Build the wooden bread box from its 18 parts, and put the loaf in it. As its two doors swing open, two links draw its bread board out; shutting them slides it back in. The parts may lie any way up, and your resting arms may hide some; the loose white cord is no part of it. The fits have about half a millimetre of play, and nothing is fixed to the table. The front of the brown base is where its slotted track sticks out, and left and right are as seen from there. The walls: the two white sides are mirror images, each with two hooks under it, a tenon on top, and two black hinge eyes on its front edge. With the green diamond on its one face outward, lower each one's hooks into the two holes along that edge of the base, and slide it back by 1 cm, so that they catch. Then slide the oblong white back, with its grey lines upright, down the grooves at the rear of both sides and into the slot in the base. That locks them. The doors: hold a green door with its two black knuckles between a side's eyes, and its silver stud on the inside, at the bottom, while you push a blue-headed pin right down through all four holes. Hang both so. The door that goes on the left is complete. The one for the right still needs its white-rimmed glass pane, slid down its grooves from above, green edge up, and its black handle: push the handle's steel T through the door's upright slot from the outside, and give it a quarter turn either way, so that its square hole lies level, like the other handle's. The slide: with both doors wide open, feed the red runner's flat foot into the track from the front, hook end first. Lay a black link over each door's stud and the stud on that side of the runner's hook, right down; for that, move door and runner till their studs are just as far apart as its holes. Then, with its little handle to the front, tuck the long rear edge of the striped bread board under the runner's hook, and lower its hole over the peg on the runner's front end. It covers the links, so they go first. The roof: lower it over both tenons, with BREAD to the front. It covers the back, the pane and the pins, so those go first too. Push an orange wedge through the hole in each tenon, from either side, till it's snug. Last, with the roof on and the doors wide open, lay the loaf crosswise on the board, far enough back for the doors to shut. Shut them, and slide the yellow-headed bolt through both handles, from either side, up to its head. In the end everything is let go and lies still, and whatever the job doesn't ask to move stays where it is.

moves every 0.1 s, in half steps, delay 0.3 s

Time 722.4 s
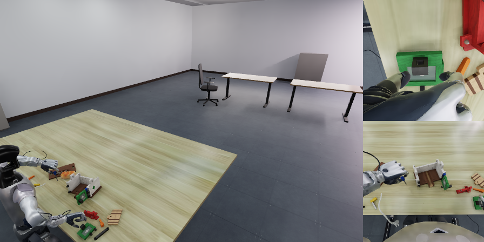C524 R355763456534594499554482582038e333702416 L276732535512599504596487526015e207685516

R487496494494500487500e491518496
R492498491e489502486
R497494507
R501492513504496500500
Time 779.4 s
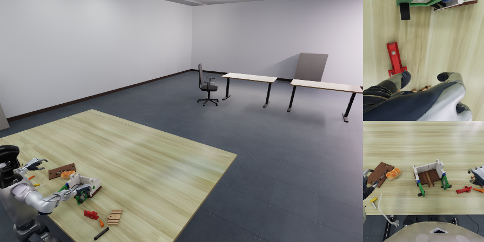C524 R352744492517596520541475588035e341696428 L250725549561560551521425563040e204682511

R480558491476494492500
R485548491480494491500
R487538491484496494500
R490530495488496496500
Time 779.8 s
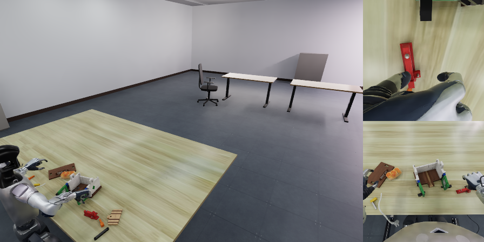C524 R349754489520598505538487592035e342703431 L250725549561560551521425563040e204682511

R492522498492496495500
R493518500495496496500
R492512503495498496500
R492512503
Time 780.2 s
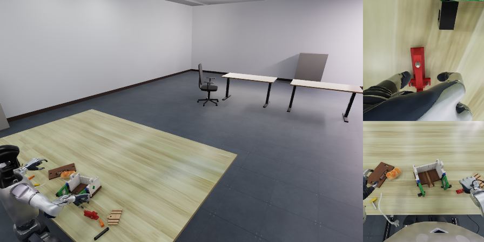C524 R347761487522597496537496593035e342707434 L250725549561560551521425563040e204682511

R493510504496498498500e496516500
R495510503496496498500
R494506506
R496498509
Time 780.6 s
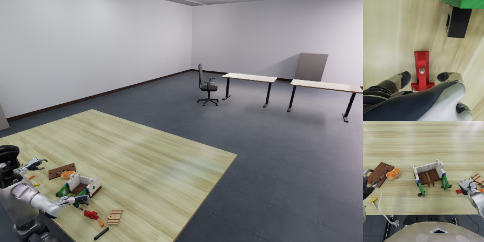C524 R346764486523597492537499593035e342710435 L250725549561560551521425563040e204682511

R497498507
R498496508
R498496508
R496496509
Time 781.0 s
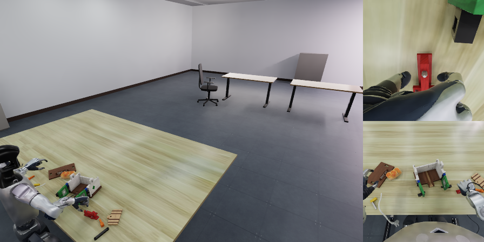C524 R346765486524597490536501593035e341711435 L250725549561560551521425563040e204682511

R496494509
R497494507
R499496506
R498496504
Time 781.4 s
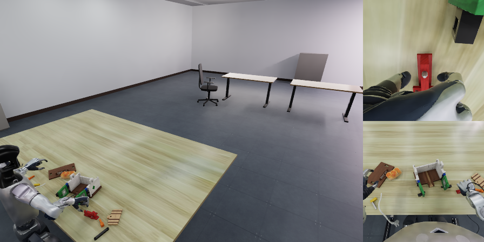C524 R345765486524597490535501594035e341711435 L250725549561560551521425563040e204682511

hold
hold
hold
hold
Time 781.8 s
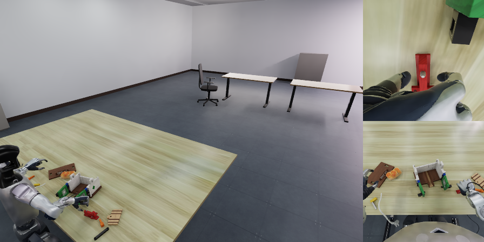C524 R345765486524597492535500594035e341711435 L250725549561560551521425563040e204682511

hold
R502514499
R504526500
R507530496
R507530493
R505526492
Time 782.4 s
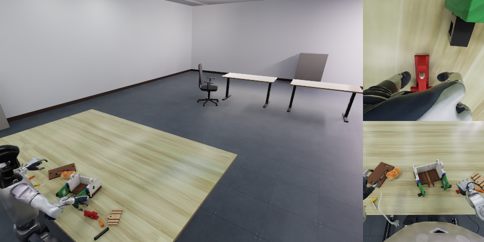C524 R345766487524597493534498594035e341712435 L250725549561560551521425563040e204682511

R503524493
R503518493
R502518496
R501520494
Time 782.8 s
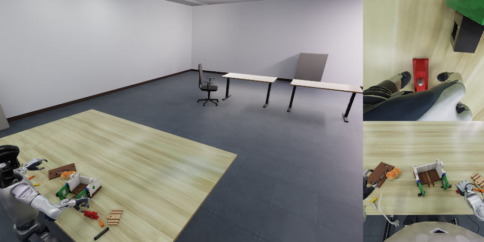C524 R346769487525597493534498594034e340714435 L250725549561560551521425563040e204682511

R503522493
R503516493
R501510494
R500508496
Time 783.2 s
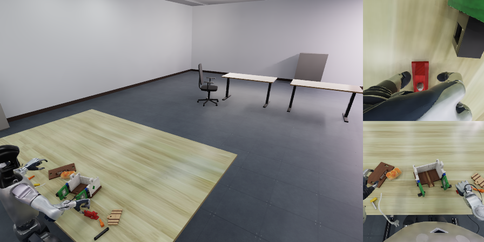C524 R346772487525597493534498594034e340715436 L250725549561560551521425563040e204682511

R500506496
R498506494
R498506494
R501504494
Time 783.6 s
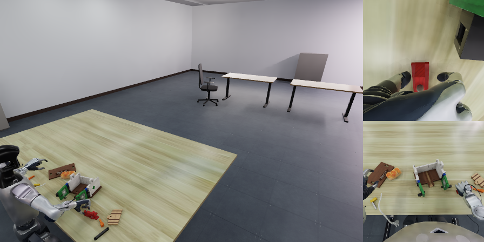C524 R346773487525597493534498594034e339716436 L250725549561560551521425563041e204682511

R501502497
hold
hold
R502502499497500499467
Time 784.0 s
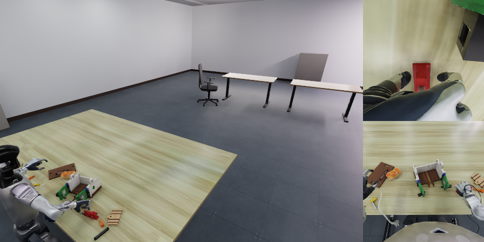C524 R346773486524597492534499594034e339716436 L250725549561560551521425563041e204682511

R502502499499500498467
R500500500500500500491
R498500501500500500491
R498500501500500500491
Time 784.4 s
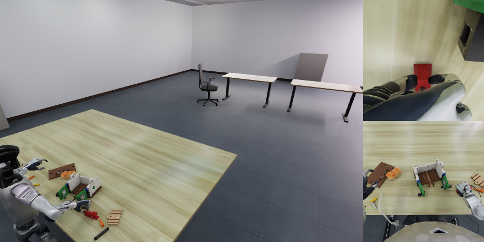C524 R347773486524597491535500594012e339716436 L250725549561560551521425563041e204682511

hold
hold
hold
hold
R498472501
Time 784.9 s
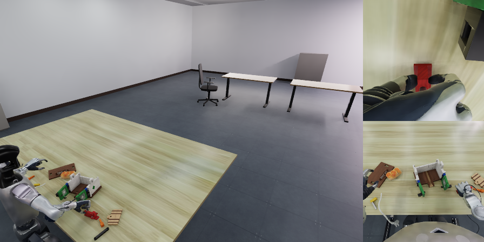C524 R347773486524597491535500594012e340715435 L250725549561560551521425563041e204682511

R498444501
R498404504
R496382505
R490386514507486500490
R479402523512474500490
R473438529510464501490
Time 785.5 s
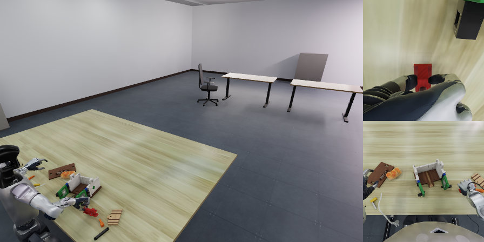C524 R347760485525596489536501593012e341708434 L250725549561560551521425563041e204682511

R472458534512458500490
R474476533512456500490
R474480531511456498490
R478486528511458498490
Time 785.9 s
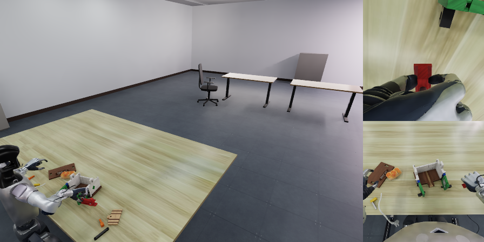C524 R345747489527596500518495598012e342697431 L250725549561560551521425563041e204682511

R480488527510458496490
R478490526510458496490
R478490526508456495490
R477492524507456493490
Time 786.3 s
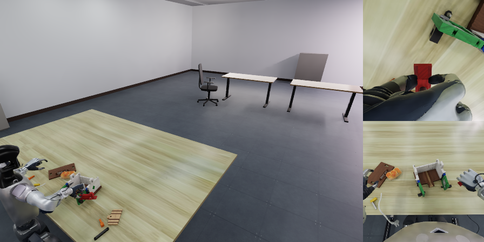C524 R340745494526596513492489599012e342694430 L250725549561560551521425563041e204682511

R476494522506456494490
R472496520504456495490
R470496517504456495490
R468498513504456495490
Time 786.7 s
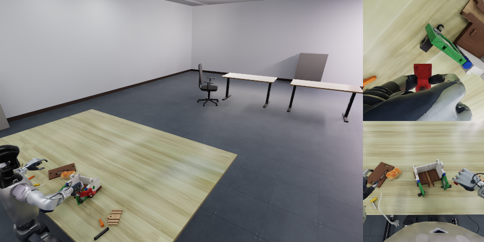C524 R336744498524595522469486594012e342693430 L250725549561560551521425563041e204682511

R466500510502456496490
R462502508500456496490
R461502506497456495490
R459506503497458495490
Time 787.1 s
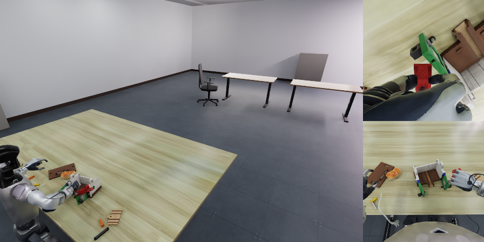C524 R329745500519593530442486580012e343694433 L250725549561560551521425563041e204682511

R457508499495458496490e505522518
R454512494492458495490e506524520
R453510497492458495490
R452514495491460494490
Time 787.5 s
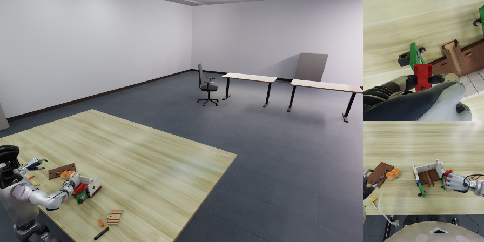C524 R322746501514594532425489565012e344696436 L250725549561560551521425563041e204682511

R448522493488460493490
R455544489487468494490
R465560489488474496490
R476560492491484496490
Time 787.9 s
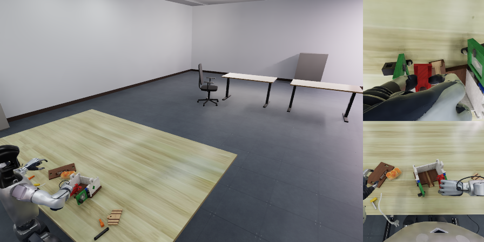C524 R313749500508595530410494544012e345700440 L250725549561560551521425563041e204682511

R489554498494492499490
R497546499
R504538502
R503530505
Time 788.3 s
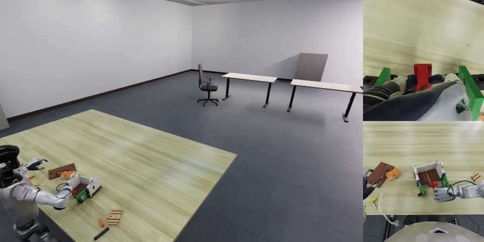C524 R306758498507596525404499529012e344706446 L250725549561560551521425563041e204682511

R503522505
R500518504
R500514504
R498514504
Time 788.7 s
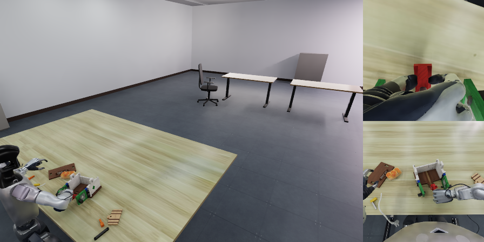C524 R306766497507597524404500528012e343711448 L250725549561560551521425563041e204682511

R498514504
R498514504
R500508504
hold
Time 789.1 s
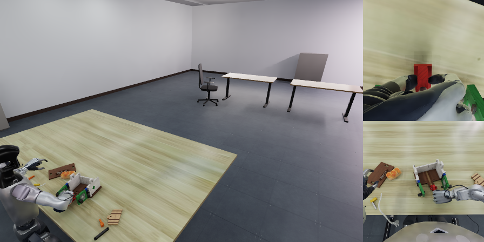C524 R306769497508597524404500528012e343713448 L250725549561560551521425563041e204682511

R499496503
R498496504
R497496502
R498496504
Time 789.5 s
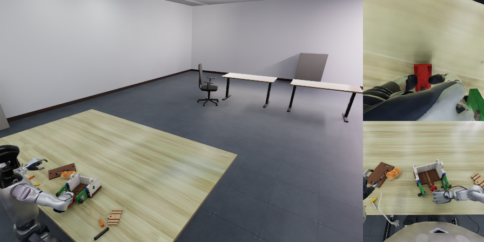C524 R307771498508597525404501528012e342713448 L250725549561560551521425563041e204682511

R498496504
R499496503
hold
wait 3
R499500498500498500490
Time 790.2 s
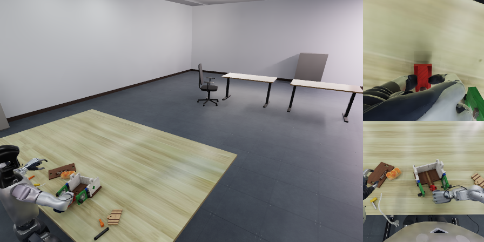C524 R306770498507597525404499529012e342713448 L250725549561560551521425563041e204682511

R500502496
R500502496
hold
hold
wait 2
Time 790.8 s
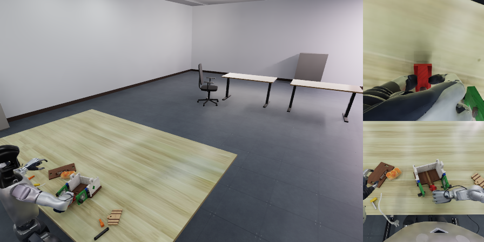C524 R306770498506597525404499528012e342713448 L250725549561560551521425563041e204682511

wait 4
R500504500
R501510502
R502512506
R505512508
R505508511
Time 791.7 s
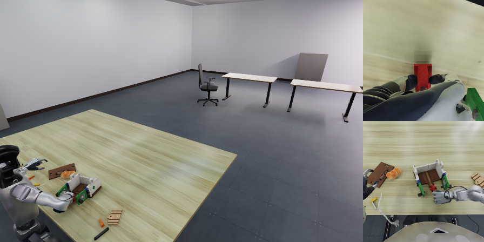C524 R306770497506597525404499528012e342714448 L250725549561560551521425563041e204682511

R506504513
R505500516
R507500515
R507500515
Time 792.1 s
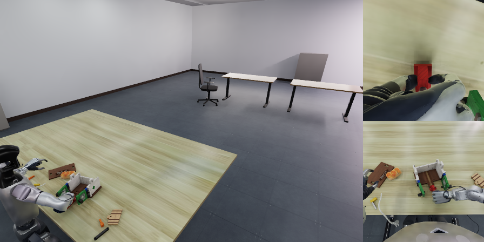C524 R306772499506597525404498528012e342715449 L250725549561560551521425563041e204682511

R505500516
R505500511
R504500510
R502498506
